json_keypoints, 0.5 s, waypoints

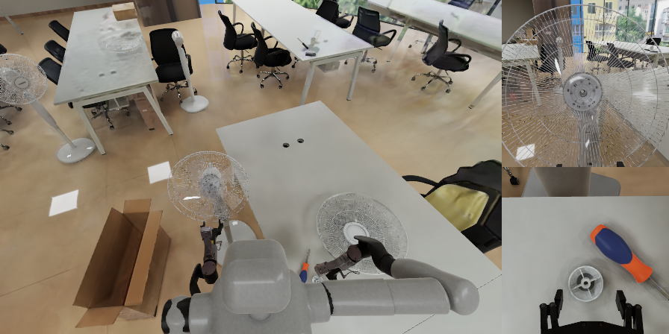R 143 -315 51, -11 46 -88, 97 25 0, 69. L 418 188 156, 98 2 -21, 2 -100 0, 71. Camera -107 5 1189, 65 -3 -76, -9 -100 -3
{"right": {"points": [156.3, -369.5, 157.3, 99.4, -325.7, 51.3, 186.0, -303.8, 51.4]}, "left": {"points": [301.0, 185.1, 181.0, 419.3, 142.5, 155.8, 417.3, 233.0, 155.8]}}

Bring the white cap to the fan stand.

{"right": {"points": [149.6, -356.1, 125.2, 92.4, -312.4, 19.2, 179.5, -290.4, 19.4]}, "left": {"points": [301.0, 185.1, 181.1, 419.3, 142.4, 156.0, 417.3, 233.0, 155.9]}}
